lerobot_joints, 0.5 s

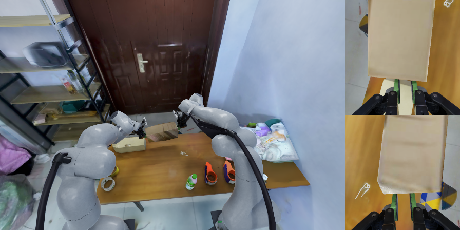R joints 4 39 11 -80 23 114 -103, 673 -94 183, -14 45 -88, 96 27 -1, 23. L joints -9 17 2 -117 -40 138 96, 618 194 174, 12 -45 -88, -96 -29 1, 21. Camera -97 5 1118, 70 -5 -71, -8 -100 -1
{"right_j1.pos": 4.4, "right_j2.pos": 38.8, "right_j3.pos": 10.5, "right_j4.pos": -80.3, "right_j5.pos": 23.2, "right_j6.pos": 114.5, "right_j7.pos": -102.7, "right_grip.pos": 26, "left_j1.pos": -9.3, "left_j2.pos": 17.3, "left_j3.pos": 1.7, "left_j4.pos": -116.6, "left_j5.pos": -39.9, "left_j6.pos": 137.8, "left_j7.pos": 95.6, "left_grip.pos": 24}

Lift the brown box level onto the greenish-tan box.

{"right_j1.pos": 9.8, "right_j2.pos": 38.1, "right_j3.pos": 12.5, "right_j4.pos": -79.5, "right_j5.pos": 24.4, "right_j6.pos": 118.0, "right_j7.pos": -94.0, "right_grip.pos": 27, "left_j1.pos": -4.2, "left_j2.pos": 14.2, "left_j3.pos": 3.8, "left_j4.pos": -115.3, "left_j5.pos": -39.3, "left_j6.pos": 128.3, "left_j7.pos": 104.0, "left_grip.pos": 24}
